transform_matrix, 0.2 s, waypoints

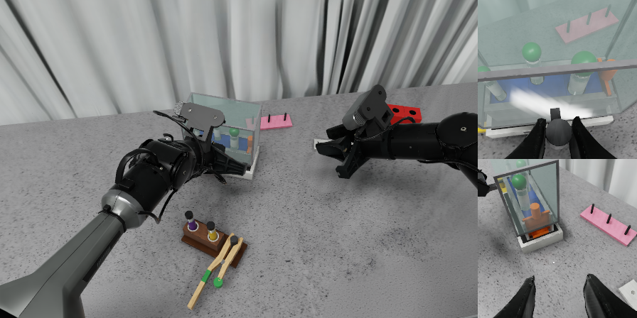R 401 -174 162, 58 61 -54, 73 -69 0, 33. L 442 41 120, 68 -35 -65, -46 -89 0, 17. Camera 8 50 657, 60 -8 -80, -14 -99 0
right matrix: 0.372 0.726 0.579 0.401 0.398 -0.688 0.607 -0.174 0.839 0.004 -0.545 0.162; gripper: 0.033
left matrix: 0.576 -0.460 0.676 0.442 -0.300 -0.888 -0.348 0.041 0.760 -0.002 -0.650 0.120; gripper: 0.017

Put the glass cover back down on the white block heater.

right matrix: 0.372 0.726 0.578 0.401 0.399 -0.688 0.607 -0.174 0.838 0.005 -0.545 0.162
left matrix: 0.576 -0.455 0.679 0.445 -0.294 -0.890 -0.347 0.042 0.763 0.000 -0.647 0.110; gripper: 0.000
